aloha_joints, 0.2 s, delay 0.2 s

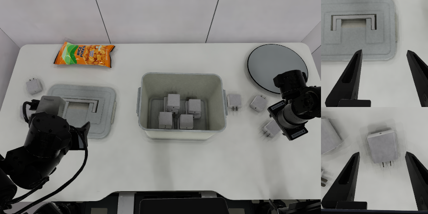R joints 6 102 -70 52 -14 70, 274 -346 62, 12 -24 -96, -90 -43 -1, 61. L joints -38 71 -59 38 23 -25, 238 247 173, 70 -4 -71, -6 -100 -1, 61. Camera 77 27 673, 38 0 -92, 0 -100 0
[-0.663, 1.247, -1.027, 0.656, 0.401, -0.430, 0.63, 0.106, 1.780, -1.227, 0.913, -0.241, 1.221, 0.63]

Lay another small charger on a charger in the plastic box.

[-0.663, 1.247, -1.027, 0.656, 0.401, -0.429, 0.63, 0.063, 1.772, -1.034, 0.674, -0.212, 0.955, 0.64]
